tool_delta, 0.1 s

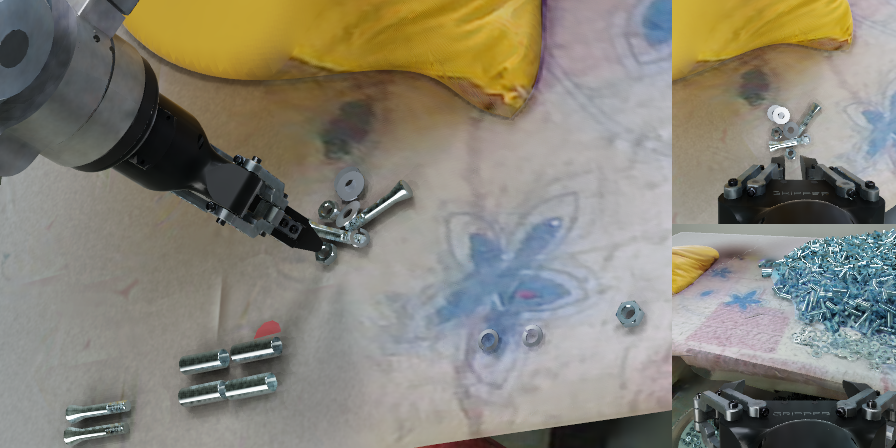R 106 600 183, -19 58 79, 98 3 21, 103. L -456 677 438, 3 100 3, 79 0 -62, 18. Camera 710, -47 74 48, 84 54 0

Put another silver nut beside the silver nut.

L500499512500500500501
